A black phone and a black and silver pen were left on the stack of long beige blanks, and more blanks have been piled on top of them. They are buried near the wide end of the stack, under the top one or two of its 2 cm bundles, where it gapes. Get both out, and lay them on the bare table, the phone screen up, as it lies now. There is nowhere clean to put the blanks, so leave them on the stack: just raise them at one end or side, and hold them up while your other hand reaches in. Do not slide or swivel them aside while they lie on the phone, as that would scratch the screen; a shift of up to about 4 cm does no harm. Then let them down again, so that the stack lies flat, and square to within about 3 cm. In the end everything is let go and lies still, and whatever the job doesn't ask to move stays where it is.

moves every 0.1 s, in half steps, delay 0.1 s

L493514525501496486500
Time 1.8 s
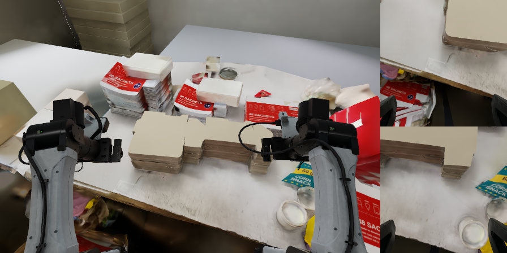C547 R573627339503588547600497499098 L433628339499590543600499506098

L489528550503494468500
L486542572504492454491
L488548585504492447491
L497542587510492444491
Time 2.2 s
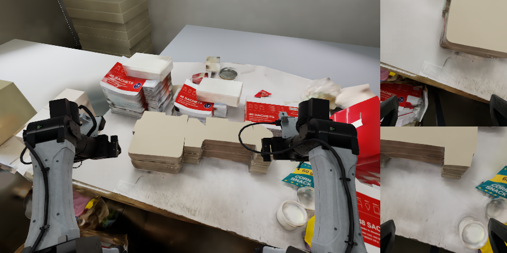C547 R573627339503588547600497499098 L429634347510590542598483512090

L499534588512492445495
L498530586514492444493
L497530587513492442495
L497530587512492440493
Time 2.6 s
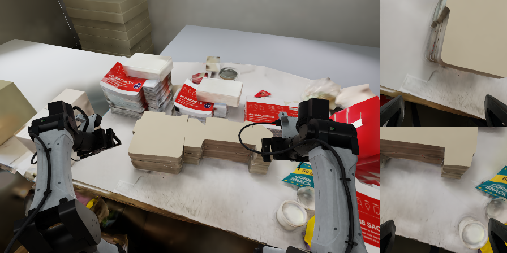C547 R573627339503588547600497499098 L427643361532583546588456517081

L496530585512490440495
L496526585512490440493
L494522586513490442495
L492520587512490440493
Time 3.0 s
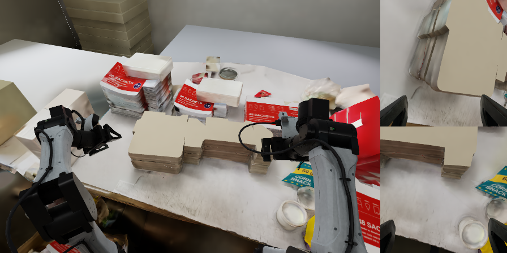C547 R573627339503588547600497499098 L425651371548573549574437521073

L489516589515490441495
L491512586515490441493
L495508581516490443495
L499494558515492457500
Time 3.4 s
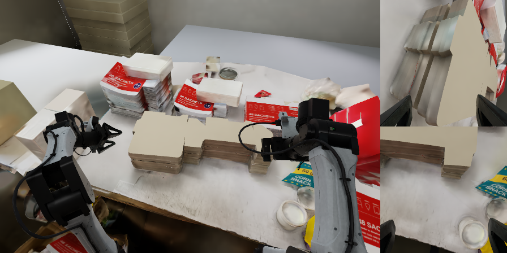C547 R573627339503588547600497499098 L424659383562557554554419524064

L506496547514494460500
L515504538511494459500
L518516536508496458500
L513514527505498468500
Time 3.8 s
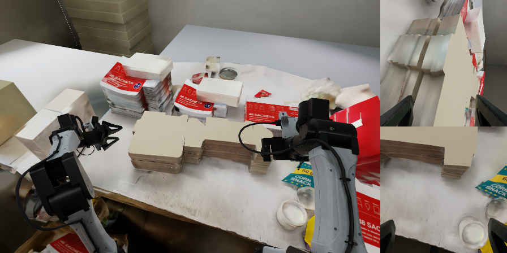C547 R573627339503588547600497499098 L424660389566544560538410523064

L514508524507500473500
L518502520507500475500
L523506517507502475500
L522504515506502478500
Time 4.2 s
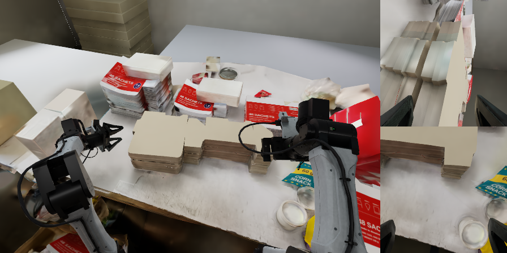C547 R573627339503588547600497499098 L425663392568536563528407524064

L521502516507504480500
L518504515505502481500
L519508512505504481500
L517508509503504485500
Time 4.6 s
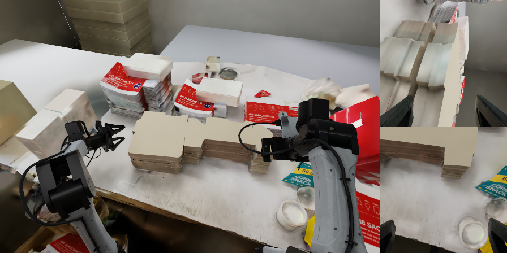C547 R573627339503588547600497499098 L427664394570530565521405522064

L513506506502504487500
L512502505502506492500
L512502500502506492500
L513504499501506493500
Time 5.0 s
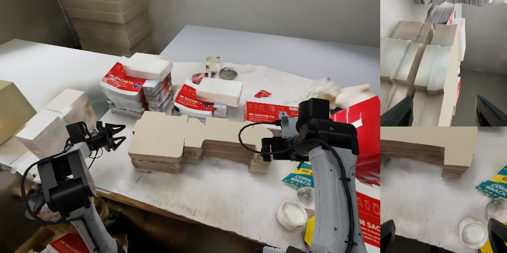C547 R573627339503588547600497499098 L427664395570528566518404521064

L512506498501506493500
L511508499500506496500
L506506499
L503504498
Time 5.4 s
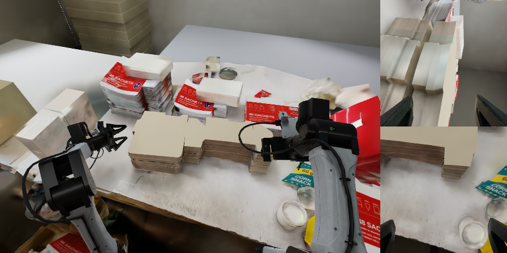C547 R573627339503588547600497499098 L428665395572526564516404521064

hold
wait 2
L504508502
L510520506
L516530507
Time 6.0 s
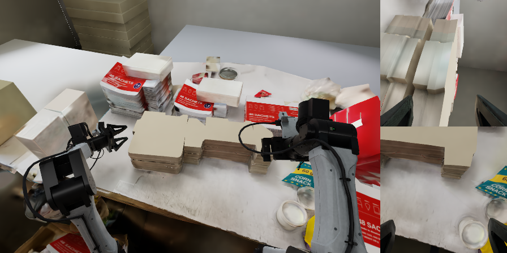C547 R573627339503588547600497499098 L429665395573525564516403520064

L517538509
L516532516
L516520523
L516510528501494502500
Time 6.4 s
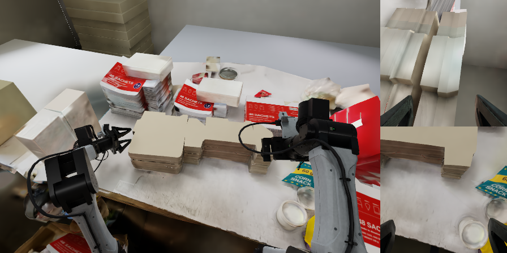C547 R573627339503588547600497499098 L433670396575525562516403520064

L515506531499494503500
L513508532499492503500
L513508534499492503500
L502504529499490503500
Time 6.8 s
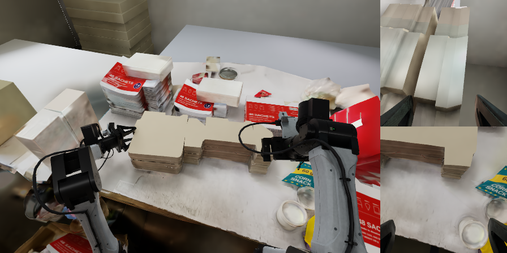C547 R573627339503588547600497499098 L439671399575525561516403520064

L501498530500490504500
L498494529502490503500
L501494530502492503500
L497494527502492503500
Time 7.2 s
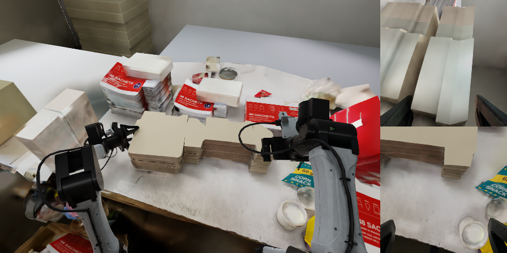C547 R573627339503588547600497499098 L441672401575525561515403521064

L497494527502492503500
L496492530503492505500
L497492532505492504500
L499492531505492504500
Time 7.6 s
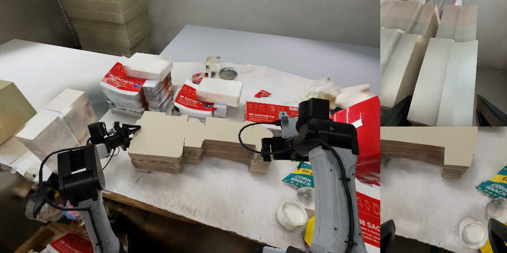C547 R573627339503588547600497499098 L442672402575526561516404521064

L496492525504492502500
L491490521502492503500
L489490520502492503500
L486490520502492503500
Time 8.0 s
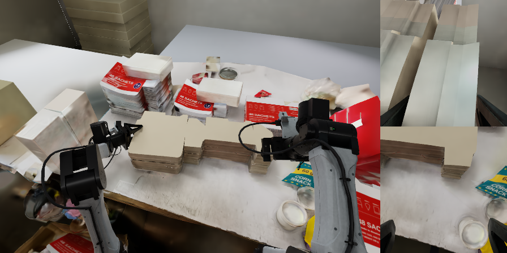C547 R573627339503588547600497499098 L443672403575525561516403521064

L488492519502494503500
L488494516502494503500
L489494513502494503500
L493496508
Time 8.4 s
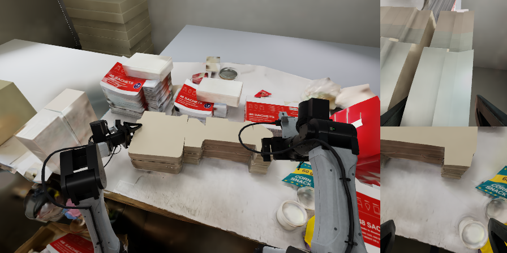C547 R573627339503588547600497499098 L442672405573526563516404521064

L496498505
L497498502
hold
hold
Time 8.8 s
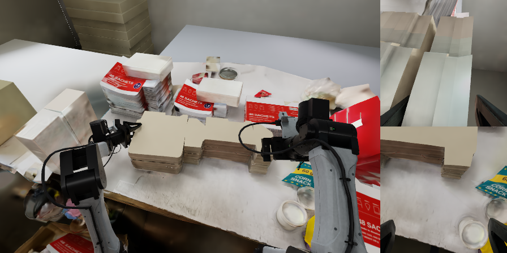C547 R573627339503588547600497499098 L442672405572526564517404521064

R472510504504498500500 L498496497507500496460
R443520509510496501500 L494492494512500493460
R424528511513496502500 L494480490519502489460
R423524514517500502500 L496476489516502484460
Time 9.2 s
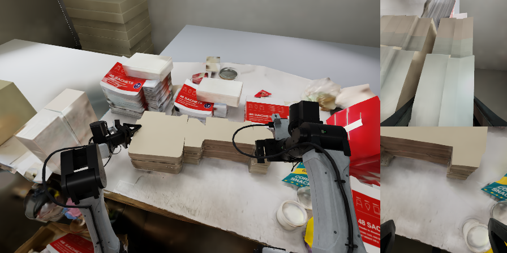C547 R565630339499588548600498505098 L441672406572523566517403515050

R431518521520504503500 L501470490516504479460
R431520525522506502500 L503464489518504478460
R432520527522508502500 L504454491513504483460
R431520528523508503500 L504444491509504488460
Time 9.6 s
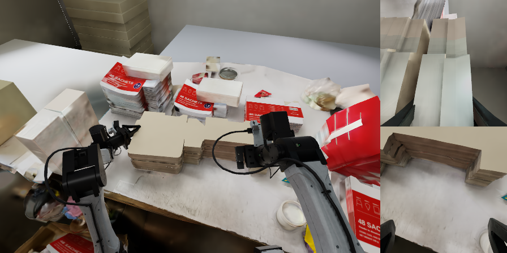C547 R550636340496585553599499510098 L441672405573513567511401508046

R432516530523508503500 L505436493507504492460
R433514531525508504500 L507414492505504497460
R432514530525508504500 L509392492507504501490
R432516530525508504500 L509372492507504505490
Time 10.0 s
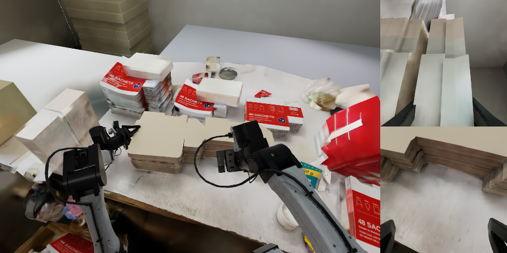C547 R537642342493580559599499513098 L441672405573513567511401508046

R430514531525508504500 L511348491508504509490
R457506529520510503500 L509350492512504509490
R483500526514512504500 L509354492518504508490
R506494522510512501500 L509358492527506507490
